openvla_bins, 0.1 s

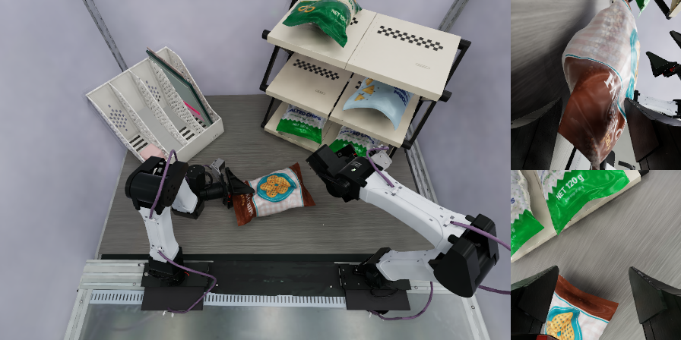R 264 11 832, 48 -23 85, 53 85 -7, 86. L -24 84 943, 93 -14 33, 20 -55 -81, 72. Camera 914, -2 -49 -87

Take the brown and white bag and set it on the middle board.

128 128 128 128 128 128 255 128 128 128 128 128 128 91
